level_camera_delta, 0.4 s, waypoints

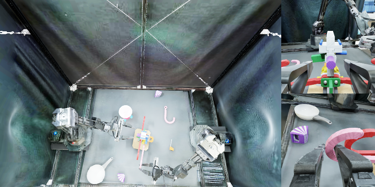R 16 1133 18, -95 25 18, 14 -17 98, 14. L -33 1076 228, 98 0 -18, -18 1 -98, 54. Camera 1240, 1 90 44, 100 -1 0

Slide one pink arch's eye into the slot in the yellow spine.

R498501506500500500486 L497511500500498503501
